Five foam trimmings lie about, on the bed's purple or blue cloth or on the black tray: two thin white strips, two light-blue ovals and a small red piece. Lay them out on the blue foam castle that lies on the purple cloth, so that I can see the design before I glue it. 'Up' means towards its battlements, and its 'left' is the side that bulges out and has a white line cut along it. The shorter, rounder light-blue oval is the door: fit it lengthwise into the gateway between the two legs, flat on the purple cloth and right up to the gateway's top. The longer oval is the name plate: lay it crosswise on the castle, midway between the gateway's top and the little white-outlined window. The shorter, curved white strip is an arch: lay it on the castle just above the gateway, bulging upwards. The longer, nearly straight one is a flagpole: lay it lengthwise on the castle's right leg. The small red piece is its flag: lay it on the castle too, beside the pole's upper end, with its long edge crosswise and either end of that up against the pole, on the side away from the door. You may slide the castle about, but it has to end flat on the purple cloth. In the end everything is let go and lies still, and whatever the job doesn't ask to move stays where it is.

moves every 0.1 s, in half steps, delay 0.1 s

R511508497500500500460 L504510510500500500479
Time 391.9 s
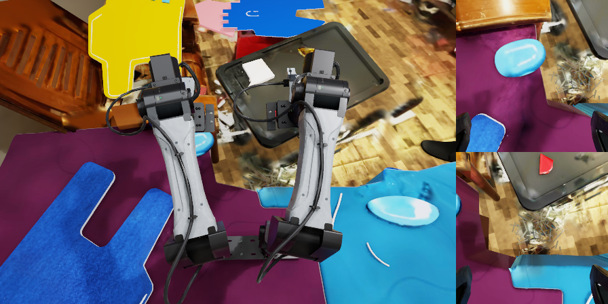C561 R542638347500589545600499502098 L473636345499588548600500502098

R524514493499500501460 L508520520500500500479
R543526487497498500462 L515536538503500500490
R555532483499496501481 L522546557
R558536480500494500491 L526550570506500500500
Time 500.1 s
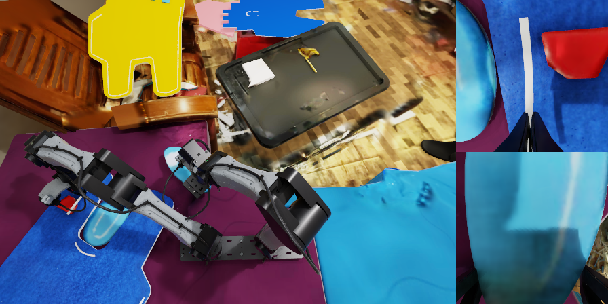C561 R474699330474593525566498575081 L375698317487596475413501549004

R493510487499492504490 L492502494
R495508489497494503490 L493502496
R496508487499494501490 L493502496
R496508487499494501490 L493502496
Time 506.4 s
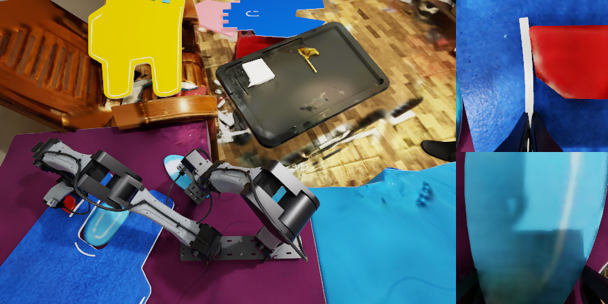C561 R473710328472593524563499577081 L371709318486596474413500549004

L504504499
L504504499
L504504499
L504504499
L504504499
L504504499
L504504499
L504504499
L504504499
L503504500
L503504500
L503504500
L503504500
L503504500
L503504500
L503504500
L503504500
L503504500
L503504500
L503504500
R500500500501498501519 L503502500499500499530
R500500500501498501519 L503504500499500499530
R500500500501498501517 L503504500499500499520
L506504500
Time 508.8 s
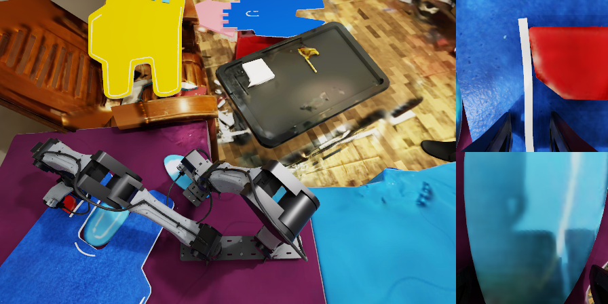C561 R473710328472593524563499577098 L371709318486596474413500549032

L506504500
L504502499
R497490503 L497492503
R494480506 L489482505
R496462504 L490456507
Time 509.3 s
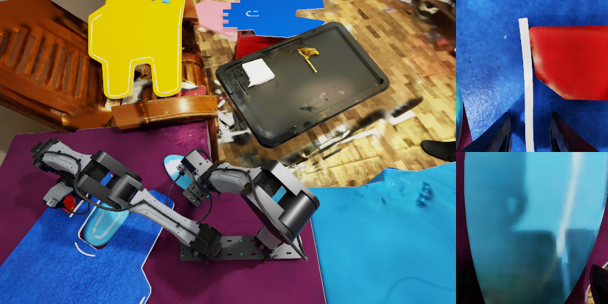C561 R473710328472593524563499578098 L371709318487596474413501549033

R496444504 L493432507
R498426507503502503500 L514420509501506501500
R506422506 L527424513500510500500
R521438510500508500500 L552446525499518499500
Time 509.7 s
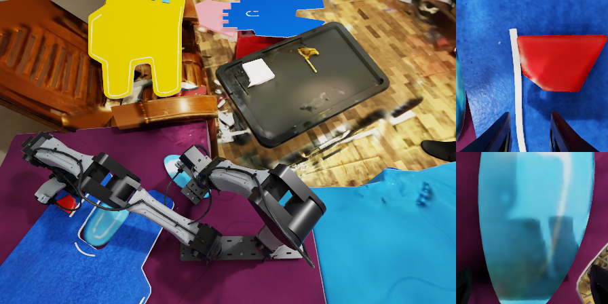C561 R473703328471593525563499578098 L369703319487596474413501549033

R537452515499514499500 L563446539501524504500
R548468523497520497500 L573446555504530510500
R552474531497524497500 L561446566508534517500
R552474536499526499500 L551452565511534520500
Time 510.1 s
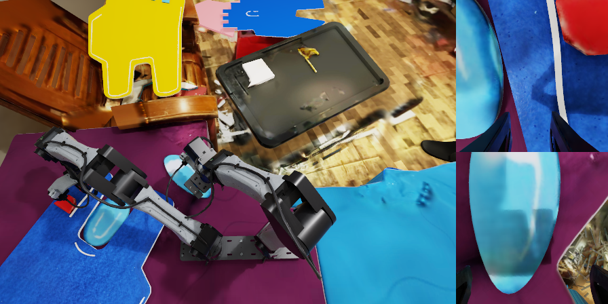C561 R478697331474593526568499573098 L382701321491595471419510558033

R553472538500528500500 L550458557510532519500
R553468538501528501500 L551462553510532519500
R555468536503528503500 L553462552510534519500
R553466535503528503500 L556462549511536517500
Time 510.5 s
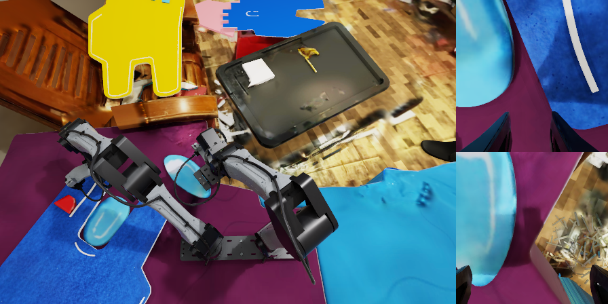C561 R487696337479594527578499563098 L394700328486595474430509571033

R555468534503528503500 L557460548511536517500
R553466532501530501500 L559462543511536517500
R556466532501530501500 L560464542511536517500
R556466529501530501500 L563466539511536517500
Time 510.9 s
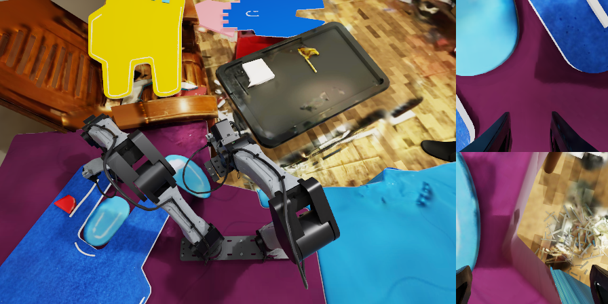C561 R497693341483594530586499551098 L406699333481596478444508583033

R560466528501530501500 L563466537511536517500
R560466525503530500500 L564468532511538517500
R560464525503530500500 L565468529511538517500
R560462522503530500500 L565470524512538516500
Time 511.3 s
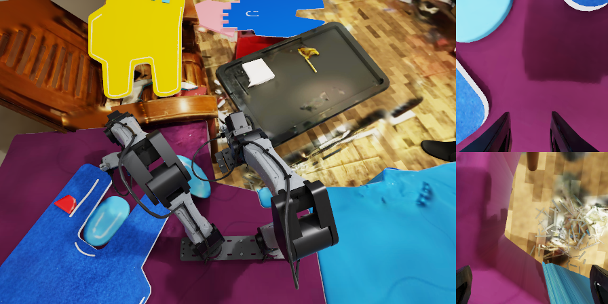C561 R507690346488594531593499537098 L419699336477596482461507592033

R562462524503530500500 L565470524512538516500
R562462521503530500500 L566470520511540514500
R563462520503530500500 L568472518511542514500
R562462518503530500500 L568474513511542514500
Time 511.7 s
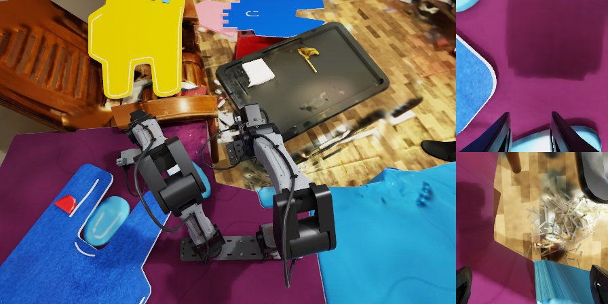C561 R516687349493594533597500523098 L433698337473596489481506598033

R562462518501528499500 L568476510512542513500
R562464518500528500500 L568476507512544513500
R562466518499528499500 L569476505514544512500
R566480517497530500500 L569478503514546512500
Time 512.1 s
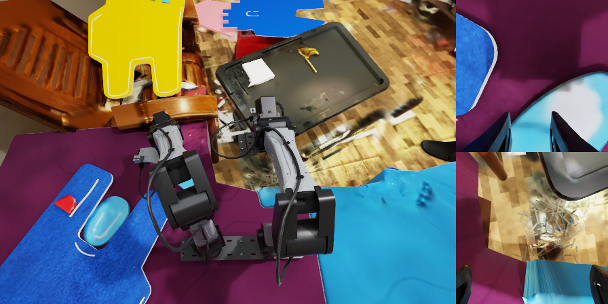C561 R526681352497594535600500509098 L446697335470595495503506600033

R566490514496530499500 L569480500514548512500
R569500511496530499500 L569486497514550512500
R569502511497528500500 L569490494514550509500
R563502511497526500500 L562496493514548509500
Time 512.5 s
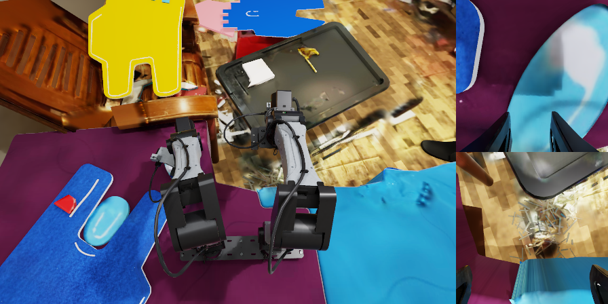C561 R537680354502594533600500495098 L459697332469595504529505596033

R555500511500524500500 L551502495515542507500
R542498512501518499500 L541504499515534507500
R535498511501516499500 L532502505514528506500
R532498513501514499500 L527498508515524505500
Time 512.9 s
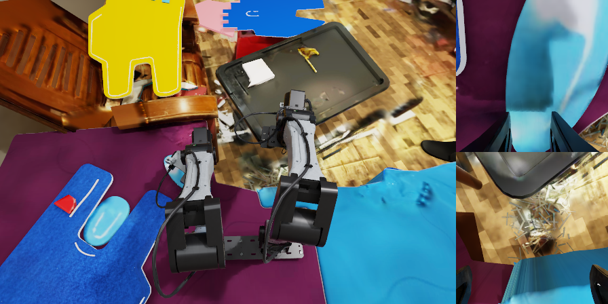C561 R545682354505595531599500485098 L468700328470595511549506587033

R528496515504512499500 L522498509515520505500
R525494515504512499500 L518496510517516503500
R522492515504510499500 L517496512517514503500
R521494513504510499500 L514494512517514503500
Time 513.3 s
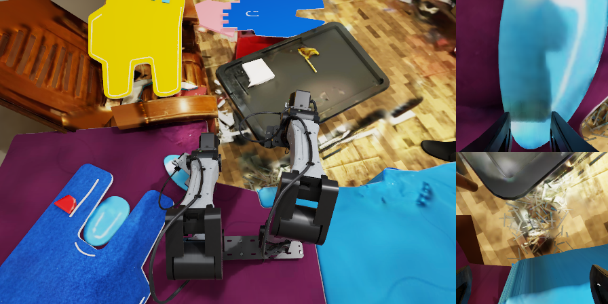C561 R548683354506595530598500481098 L471701326471595514557506582033

R521494513504510499500 L515496510517514503500
R521494513504510499500 L515496510516514502500
R517494512503508497500 L512494513516510502500
R514494512503508497500 L508490517516508502500
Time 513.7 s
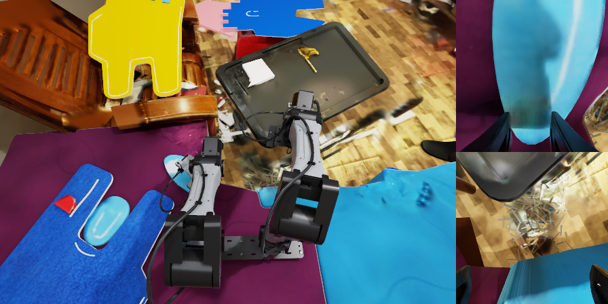C561 R550683354507595530598500478098 L473702325471594516562505579033

R511494512503506497500 L505490520516504502500
R510494513504506499500 L504490518516504502500
R510494513504506499500 L504490518516504502500
R510494513503506500500 L503490517514502503500
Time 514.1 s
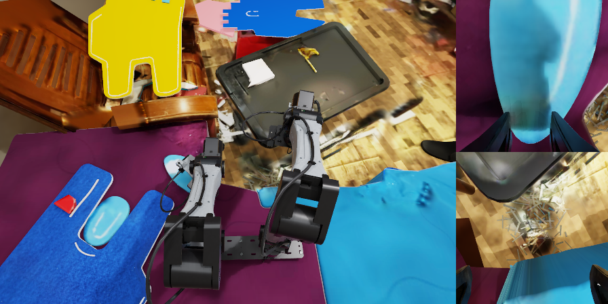C561 R550683354507595531597500478098 L474702325471594517563505578033

R510494510 L504488518516502502500
R510494510 L504488518516502502500
R508492511 L503488517516502502500
R507492510 L503488517516502502500
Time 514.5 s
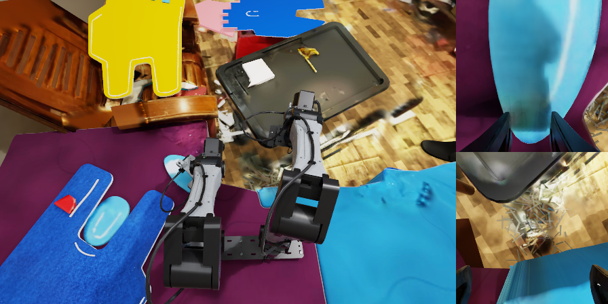C561 R551683354508595530597500477098 L474703325471594517563505578033

R507492510 L503488517516502502500
R507494510 L503490517513502502500
R507494510 L503490517513502502500
R507494510 L501490516513502502500
R507494510 L500492514510502502500
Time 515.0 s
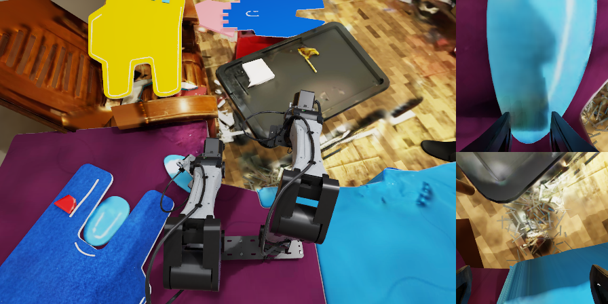C561 R551683354508595531597500477098 L474702325472594519563504577033

R507494510 L501492513510502502500
R506494509 L501492513510500502500
R503496506 L501492513510500502500
R503498503 L500492511510500502500
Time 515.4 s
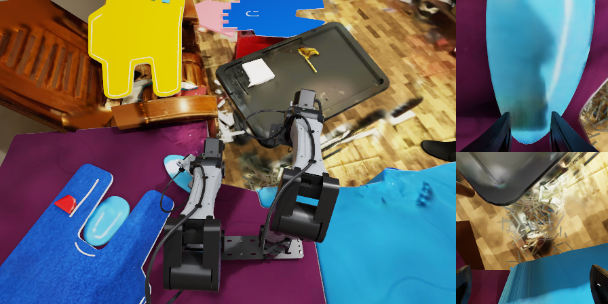C561 R551682355508595531597500476098 L474702326472594519563503577033

L500492511510500502500
L501492513510500502500
L501492513510500502500
L501492513510500502500
L501492513510500502500
L501492513510500502500
L498494510508500503500
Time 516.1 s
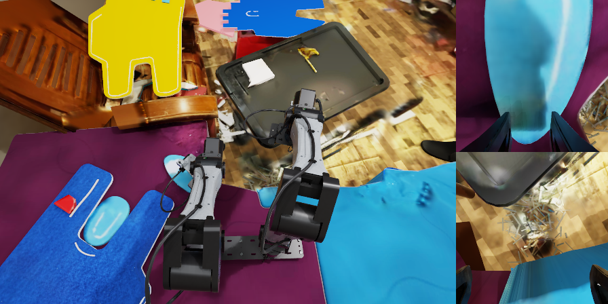C561 R551682355508595531597500475098 L474702326472594520564503577033

L497496506
hold
hold
hold
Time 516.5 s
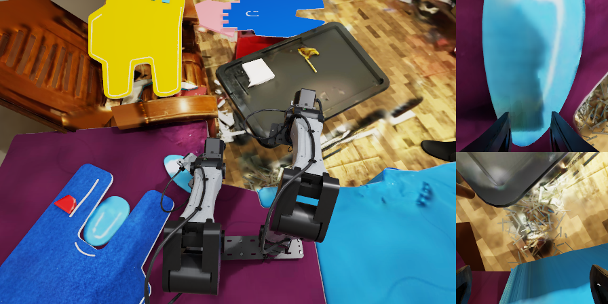C561 R552682355508595531597500475098 L474701327471593523564501577033

hold
L499506501500500500540
L496510501500502500540
L496516501500504500540
L496516501499504499525
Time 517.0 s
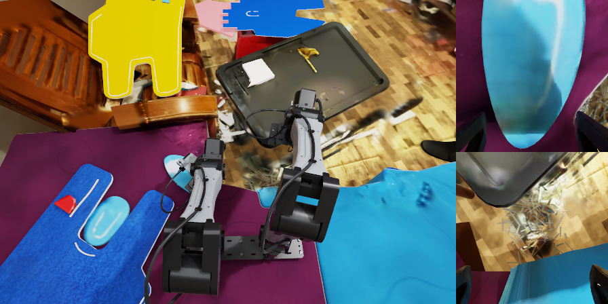C561 R552682355508595531597500475098 L474702327471593523564501577077

L494516503499506499515
L493518504499506499500
L494522503499506499500
L497520503497506497500
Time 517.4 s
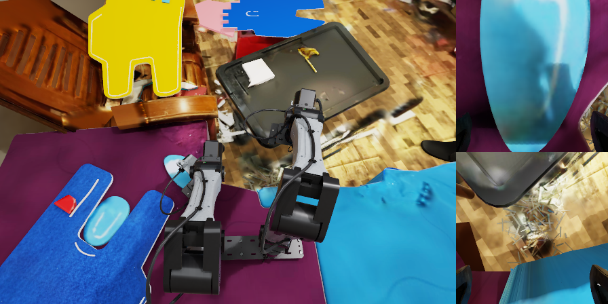C561 R552682355508595531597500475098 L473704327470592524565501576097

L499518504497506497500
L500518506499506496500
L501522504499504496500
L501522504
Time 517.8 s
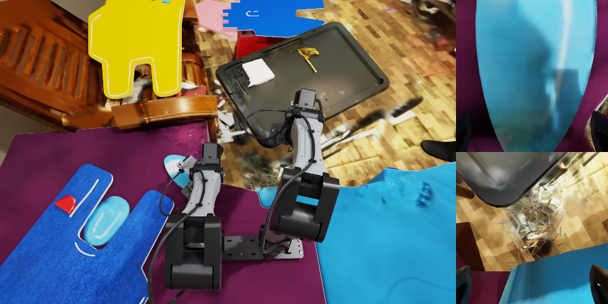C561 R552682355508595531597500475098 L472707327470592524567502575097

L501520504
L500520506
L500516503
L500516503
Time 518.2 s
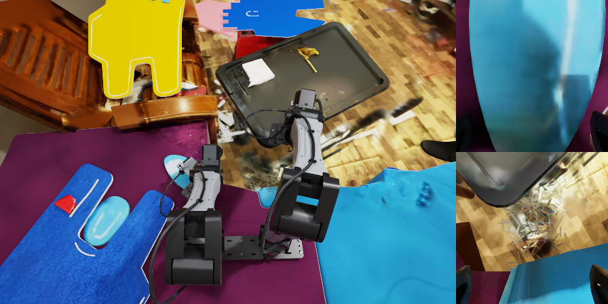C561 R552682355508595531597500475098 L472709327470592524567502575097

L501518501
L503520497
L504520493
L504518496
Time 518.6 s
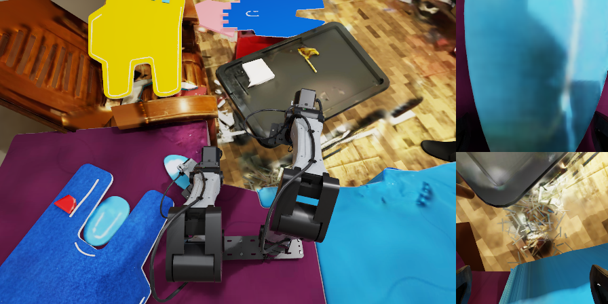C561 R552682355508595531597500475098 L472711327470592525567502575097

L500500500500500500500
L500500500500500500500
hold
hold
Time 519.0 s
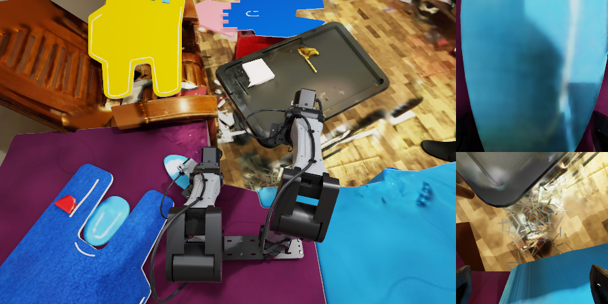C561 R552682355508595531597500475098 L472711328470592526567500575097

L497500497497500500460
L497500497497500500460
L499500499500500500460
L500500497500500500460
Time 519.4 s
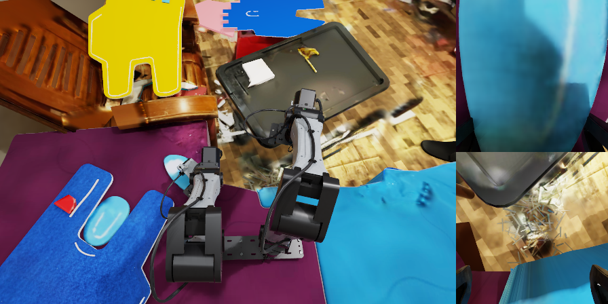C561 R552682355508595531597500475098 L472711328470592526567500575082

L500500497499500499460
L497490508
L494482520
L494454523
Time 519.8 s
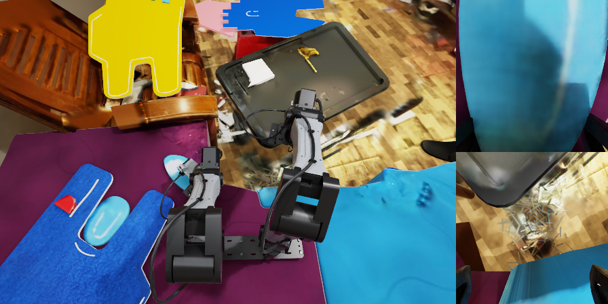C561 R552682355508595531597500475098 L472711328470592526567500575082

L495432521
L491422511
L487424498
L465448487492498500490
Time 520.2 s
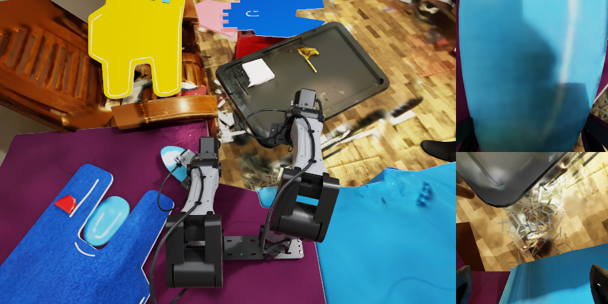C561 R552682355508595531597500475098 L470701332470591529566498575082

L448470484490498498490
L431486480492498497490
L428486486494500497490
L428482492499504496490
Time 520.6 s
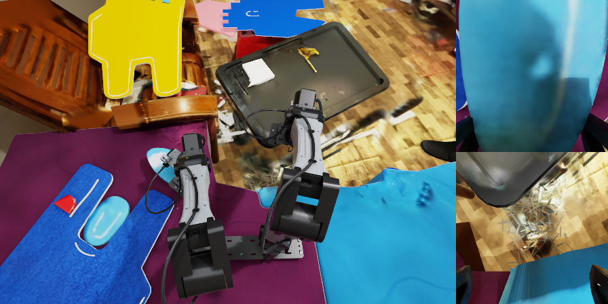C561 R552682355508595531597500475098 L460697328467592523560502580082

L428478497503506497490
L428480497503508497490
L426482499504508499490
L425482497506508497490
